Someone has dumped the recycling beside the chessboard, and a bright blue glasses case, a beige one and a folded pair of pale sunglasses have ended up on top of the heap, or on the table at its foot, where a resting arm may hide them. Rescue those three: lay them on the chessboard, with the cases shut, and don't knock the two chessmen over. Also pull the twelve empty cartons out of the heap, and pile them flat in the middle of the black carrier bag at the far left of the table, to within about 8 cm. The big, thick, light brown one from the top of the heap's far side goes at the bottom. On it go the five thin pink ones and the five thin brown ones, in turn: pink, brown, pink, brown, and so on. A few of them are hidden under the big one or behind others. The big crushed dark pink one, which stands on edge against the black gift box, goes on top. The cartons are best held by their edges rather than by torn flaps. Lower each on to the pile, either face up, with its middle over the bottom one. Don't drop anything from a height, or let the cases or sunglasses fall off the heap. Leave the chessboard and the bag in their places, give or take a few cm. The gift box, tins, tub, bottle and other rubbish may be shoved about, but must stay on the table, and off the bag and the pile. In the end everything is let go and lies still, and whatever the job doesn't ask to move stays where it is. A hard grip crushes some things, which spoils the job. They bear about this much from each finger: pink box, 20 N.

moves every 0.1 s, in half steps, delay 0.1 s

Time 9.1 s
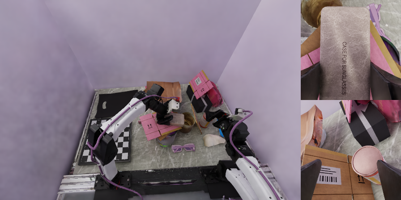C551 R592659352505516599588547488088 L526655341576565491485503401067

L500498500501500498493
L500498500500502500493
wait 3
L500484500
L500470500
L498450499
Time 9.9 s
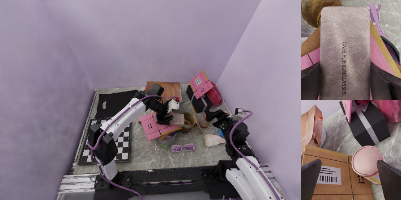C551 R592659352505516599588547488088 L526655341575565490485502401067

L496428499501500498490
L473410493503488497490
L448404486503478497490
L420418480501468498490
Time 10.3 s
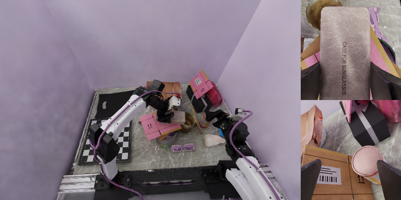C551 R592659352505516599588547488088 L525648341575565490486501401067

L399418481503460499490
L399430481505458498490
L400444482503456499490
L403458485500456500490
